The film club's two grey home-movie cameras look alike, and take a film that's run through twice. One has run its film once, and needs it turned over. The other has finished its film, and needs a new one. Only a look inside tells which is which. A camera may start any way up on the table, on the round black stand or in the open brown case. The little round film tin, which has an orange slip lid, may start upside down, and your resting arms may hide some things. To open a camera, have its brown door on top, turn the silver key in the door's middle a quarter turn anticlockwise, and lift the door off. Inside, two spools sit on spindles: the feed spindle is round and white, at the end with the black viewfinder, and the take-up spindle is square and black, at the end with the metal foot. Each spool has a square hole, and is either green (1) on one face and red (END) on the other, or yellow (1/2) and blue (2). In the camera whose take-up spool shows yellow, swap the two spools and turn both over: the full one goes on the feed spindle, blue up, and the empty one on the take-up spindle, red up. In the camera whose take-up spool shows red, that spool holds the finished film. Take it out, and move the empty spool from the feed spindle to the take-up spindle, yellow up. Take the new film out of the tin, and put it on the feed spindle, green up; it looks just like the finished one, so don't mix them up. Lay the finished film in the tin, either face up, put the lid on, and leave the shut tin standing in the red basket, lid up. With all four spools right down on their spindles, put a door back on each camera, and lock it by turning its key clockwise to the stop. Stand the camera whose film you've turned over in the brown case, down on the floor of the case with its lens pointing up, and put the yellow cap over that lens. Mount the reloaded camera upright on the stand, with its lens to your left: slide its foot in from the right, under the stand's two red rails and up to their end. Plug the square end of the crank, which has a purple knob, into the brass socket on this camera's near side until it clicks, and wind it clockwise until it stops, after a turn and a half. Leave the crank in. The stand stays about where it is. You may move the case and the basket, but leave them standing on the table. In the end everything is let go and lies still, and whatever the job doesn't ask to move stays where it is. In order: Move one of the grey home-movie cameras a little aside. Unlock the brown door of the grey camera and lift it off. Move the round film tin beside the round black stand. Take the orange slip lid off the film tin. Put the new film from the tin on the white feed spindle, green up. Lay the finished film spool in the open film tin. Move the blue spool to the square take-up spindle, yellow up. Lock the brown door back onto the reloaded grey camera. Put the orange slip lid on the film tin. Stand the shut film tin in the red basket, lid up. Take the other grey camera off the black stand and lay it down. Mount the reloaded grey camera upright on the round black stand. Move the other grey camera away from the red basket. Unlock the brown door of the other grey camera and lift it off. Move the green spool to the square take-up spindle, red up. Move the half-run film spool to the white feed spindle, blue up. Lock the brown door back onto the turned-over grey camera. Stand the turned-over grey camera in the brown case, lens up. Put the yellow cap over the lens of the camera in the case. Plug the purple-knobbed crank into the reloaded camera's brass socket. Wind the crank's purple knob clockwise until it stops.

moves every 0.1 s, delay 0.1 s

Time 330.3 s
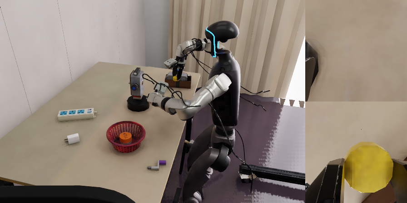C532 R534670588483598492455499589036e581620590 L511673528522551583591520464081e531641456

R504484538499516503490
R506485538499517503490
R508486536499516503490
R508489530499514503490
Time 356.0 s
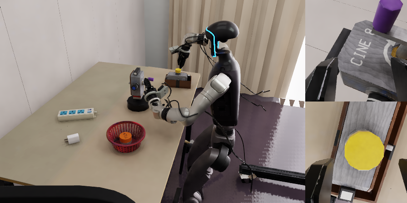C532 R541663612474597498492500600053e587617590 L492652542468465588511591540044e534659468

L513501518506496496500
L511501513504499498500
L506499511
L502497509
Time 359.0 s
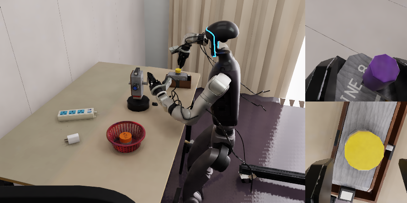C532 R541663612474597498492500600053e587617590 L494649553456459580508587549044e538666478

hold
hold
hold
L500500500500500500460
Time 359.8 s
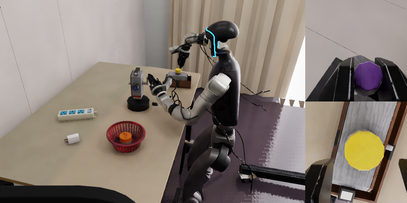C532 R541663612474597498492500600053e587617590 L494649553456459580508587549017e538666479

L500500500500500500484
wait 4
L500499503
L500498505
L500501509
L501503513
L500508514
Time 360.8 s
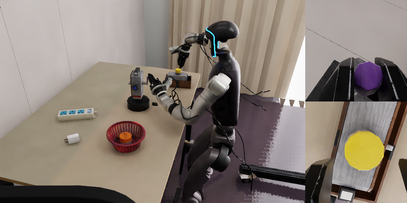C532 R541663612474597498492500600053e587617590 L494650556456459580509587549017e538666480

L500512514
L500516511
L500519508
L499522503
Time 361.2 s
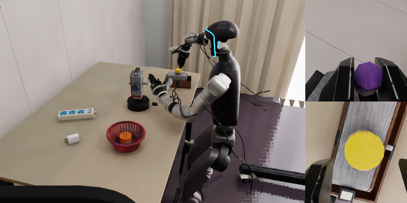C532 R541663612474597498492500600053e587617590 L496653560457458580509586550017e538666485

L498524499
L497523494
L498520491
L497516487
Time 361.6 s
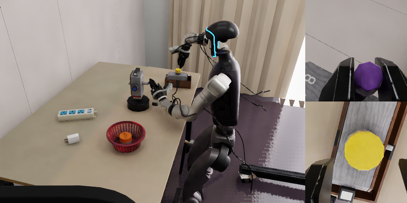C532 R541663612474597498492500600053e587617590 L496661559457459581509587548017e539666486

L497515484
L497511481
L498507480
L498501479
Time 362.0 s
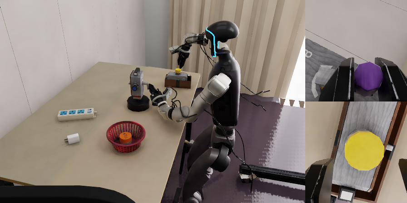C532 R541663612474597498492500600053e587617590 L495665553457459580508587549017e539666483

L498498480
L495494478
L491490476501496500490
L486484476502494500490
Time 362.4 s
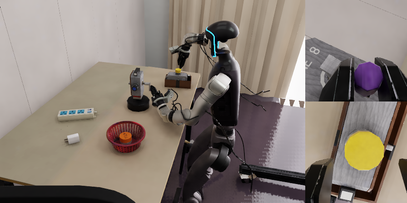C532 R541663612474597498492500600053e587617590 L498665550461460583511588547017e539666478

L486479480502494500490
L485473482504493500490
L489474490502495500490
L490473496502496500490
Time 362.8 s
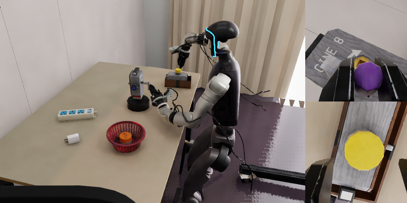C532 R541663612474597498492500600053e587617590 L496659545459460582510587547017e540666473

L491474500502496500490
L491477505501496500490
L491478508501496500490
L491481512501496500490
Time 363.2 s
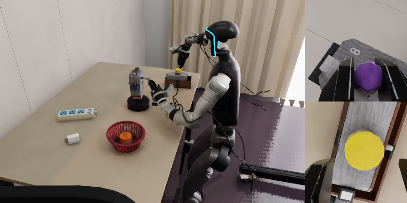C532 R541663612474597498492500600053e587617590 L496654547459460582510588547017e540666472

L491483513502496500490
L490490514501495500490
L490497514500495500490
L490507515498495499490
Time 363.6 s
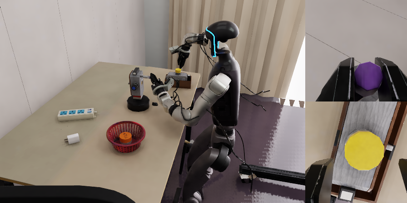C532 R541663612474597498492500600053e587617590 L497647554460456580509585551017e539665478

L491513515497495499490
L493519514496496499490
L494521511497497499490
L495523507498498499490
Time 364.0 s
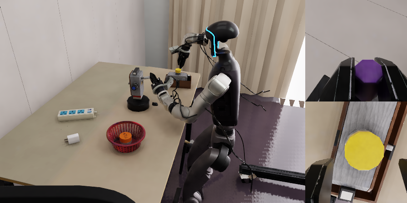C532 R541663612474597498492500600053e587617590 L497651559458457580508586550017e538665483

L495524504
L495524499498498500490
L494524496497498500490
L494521492497498500490
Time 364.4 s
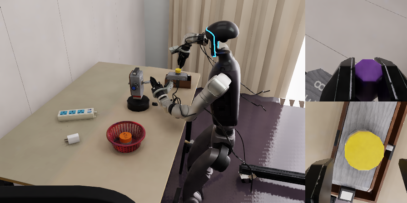C532 R541663612474597498492500600053e587617590 L497659560459457580509586550016e538665486

L494517491498497500490
L493513491499497500490
L492512490498497499490
L492511489497497499490
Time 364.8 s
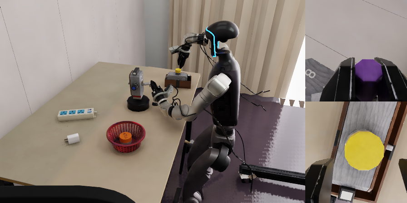C532 R541663612474597498492500600053e587617590 L498662559460456580509586551016e539666486

L491511488497496499490
L490510489497496499490
L490508488497496499490
L489507487497496499490
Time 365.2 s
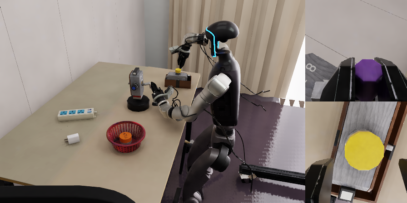C532 R541663612474597498492500600053e587617590 L498663557461456581509586551016e539666485

L489506488497495499490
L488506491497495499490
L488505492498494499490
L488505493498495499490
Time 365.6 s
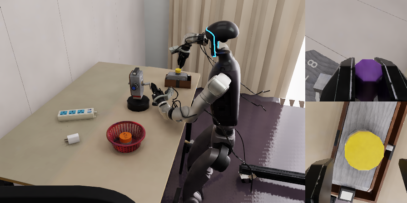C532 R541663612474597498492500600053e587617590 L498664556461457581509586550016e539666484

L488505493498495499490
L488505493498495499490
L488505494497494499490
L488504494498495499490
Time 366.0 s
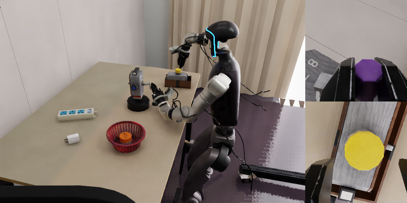C532 R541663612474597498492500600053e587617590 L498664556461456581509586551016e539666484

L488505494497494499490
L488505493498494499490
L488505491497494499490
L488505488498495499490
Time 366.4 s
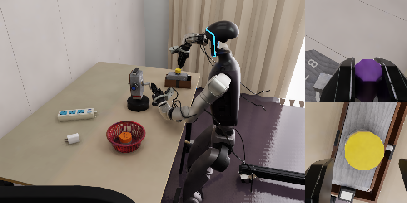C532 R541663612474597498492500600053e587617590 L498664556461456581509586550016e539666484

L488504486498495499490
L487504486498495499490
L486502485498494498490
L486502485498494498490
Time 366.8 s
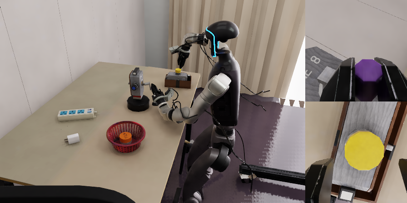C532 R541663612474597498492500600053e587617590 L498664554462457582509586550016e539666482

L486500485499494498490
L485500485499494499490
L485498485499494499490
L485497485499493499490
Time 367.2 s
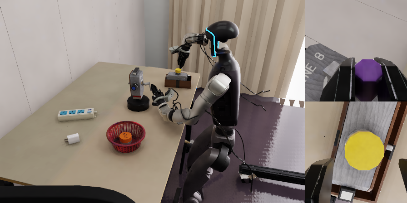C532 R541663612474597498492500600053e587617590 L499664552462458583510587549016e539666480

L484496485499493499490
L484495486500493499490
L484494486500493500490
L484492486501493500490
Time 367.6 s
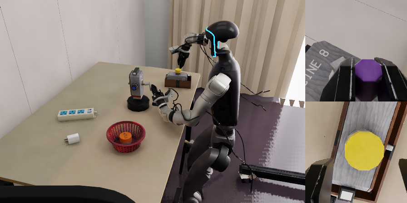C532 R541663612474597498492500600053e587617590 L499663550462459583511587548016e540666477

L483491487500493500490
L483490488501493500490
L483491489501493500490
L500500500500500500490
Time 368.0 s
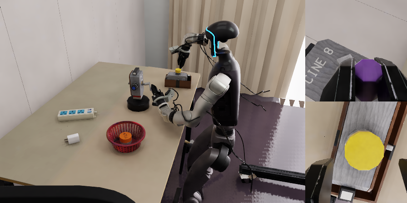C532 R541663612474597498492500600053e587617590 L499662548462460584512587547016e540666475

L500500500
hold
hold
L497499499
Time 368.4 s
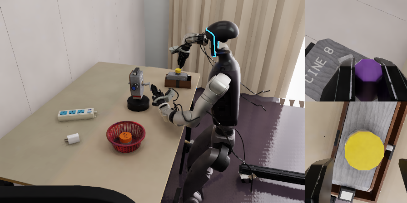C532 R541663612474597498492500600053e587617590 L499663548462460584512587547016e540666475

L497499499
L494499498500498500490
L492499498500497500490
L490499497501496500490
L487498496501494500490
L484498494501493501490
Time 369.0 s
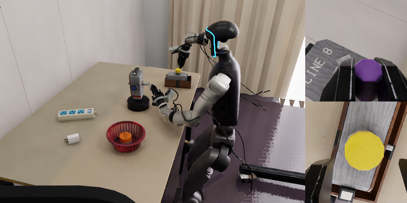C532 R541663612474597498492500600053e587617590 L499663549463460584512587547016e540666475

L500500500500500500490
hold
hold
hold
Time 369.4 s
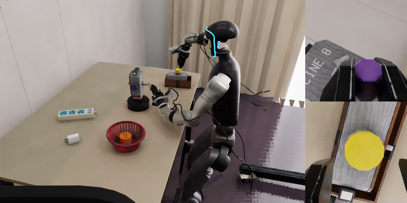C532 R541663612474597498492500600053e587617590 L499663549463460584512588547016e539666476

hold
L497501501501498500529
L495502502501497500529
L494503503500497500523
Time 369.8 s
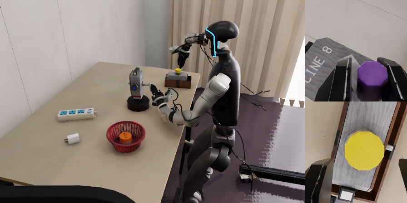C532 R541663612474597498492500600053e587617590 L497663549461460583511587548040e539666476

L495503504
L497503504500498501500
L497504503
L500508493
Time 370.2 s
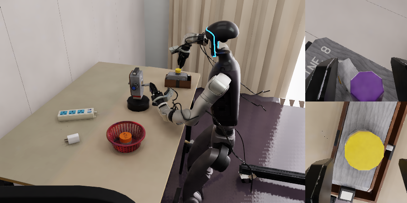C532 R541663612474597498492500600053e587617590 L497663550460458581511586550044e539666478

L503510486
L505510484
L507507488
L509504492
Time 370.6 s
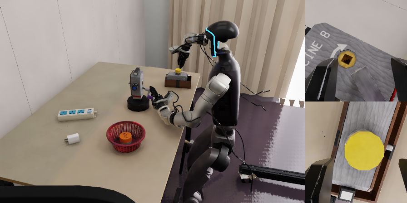C532 R541663612474597498492500600053e587617590 L497666545457459581509587549044e541667475

L508504494
L508504494
L508504495
L508505495
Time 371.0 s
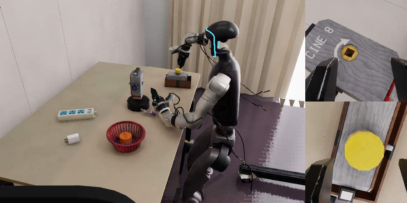C532 R541663612474597498492500600053e587617590 L498667543457459581509587549044e542667473

L508505495
L507504496
L506503499
L505502501
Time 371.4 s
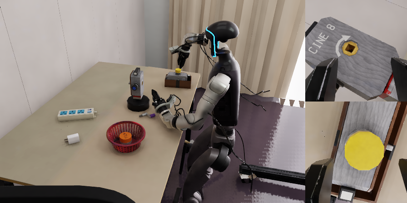C532 R541663612474597498492500600053e587617590 L499668541457459581508587549044e543667471

L505502502
L505502502
L504502502
L503502501
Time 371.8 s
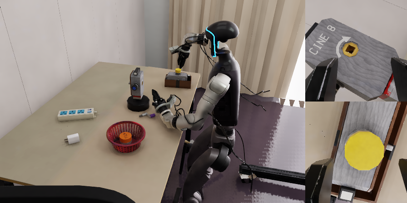C532 R541663612474597498492500600054e587617590 L500668541458459581509587549044e543667471

L502502501
hold
hold
hold
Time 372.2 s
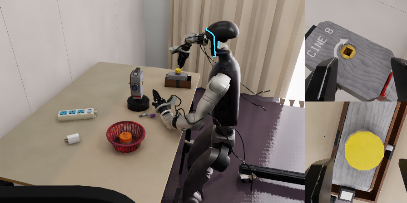C532 R541663612474597498492500600054e587617590 L500668541459459581509587548044e543667471

hold
L499500498492499498500
L497500497484497496500
L494496495480495495500
L492493496480494495500
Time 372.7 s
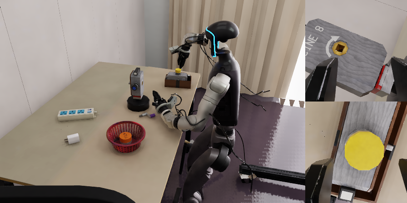C532 R541663612474597498492500600054e587617590 L500670540456474586512593534044e544666466

L492494495479494495500
L493495495479494494500
L493495495479494494500
L493496494479494494500
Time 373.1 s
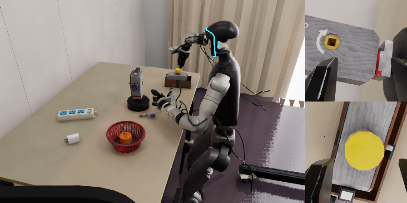C532 R541663612474597498492500600054e587617590 L499669539450500587517598509044e544664461

L492496493478494495500
L492495493478494495500
L492496493478494495500
L493497492478494495500
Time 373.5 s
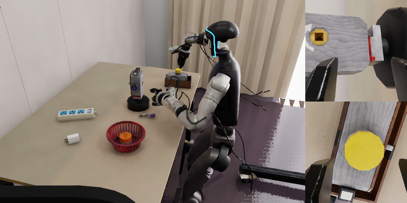C532 R541663612474597498492500600054e587617590 L497669537447527580524596484044e541660460

L494498491478494496500
L493498491477494496500
L493498490477494496500
L492499490477493495500
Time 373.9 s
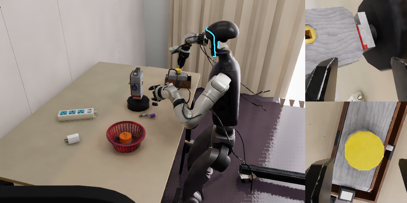C532 R541663612474597498492500600054e587617590 L496668536446550568530586460044e534656464

L493499489477493495500
L492499490478493495500
L492499489478493495500
L492500489477493495500
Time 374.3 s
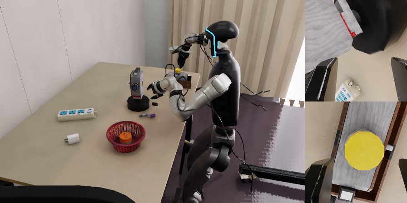C532 R541663612474597498492500600054e587617590 L495668533447570548538570440044e527649470

L492499489477493496500
L492499489477492496500
L491498489478492496500
L491497489478492495500
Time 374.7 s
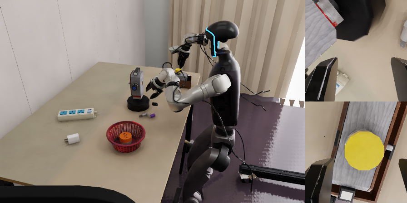C532 R541663612474597498492500600054e587617590 L493668531449582527544552426044e523642476

L491500489478493495500e492471522
L493504490477493495500e494472523
L495518490477493494500
L496526491479492494500
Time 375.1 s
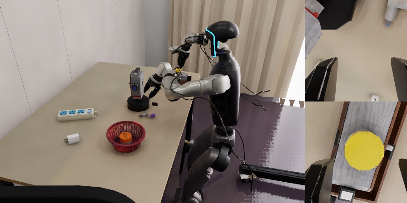C532 R541663612474597498492500600054e587617590 L492670529453588498550525417044e521635485

L495520493485494497500
L494513495490495499500
L495511497493496500500e501492513
L496510498494497500500e501490514
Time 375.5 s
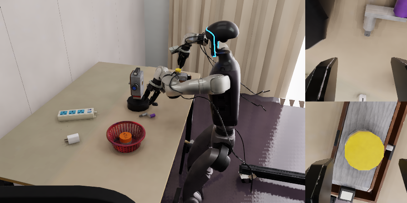C532 R541663612474597498492500600054e587617590 L492679527457589482554509416044e522635492

L496509497494496500500
L496508497495496500500
L495504499497497501500
L494503499497498501500
